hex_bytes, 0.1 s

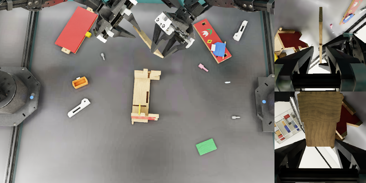R 58 683 302, -65 50 -57, 60 80 1, 51. L -19 675 365, 70 69 -20, 66 -49 57, 22. Camera 812, -1 97 25, 100 1 0

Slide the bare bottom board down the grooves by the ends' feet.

800800800800800800D5E80D7F080F8198027F9A79
